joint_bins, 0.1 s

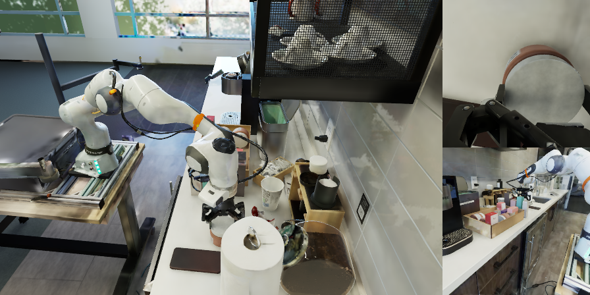R joints -30 51 -4 -64 3 116 44, 650 -411 60, -1 0 -100, 98 20 -1, 84. Camera 729 -1108 862, -10 83 -55, 99 12 0

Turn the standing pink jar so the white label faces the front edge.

128 128 128 128 128 128 128 130
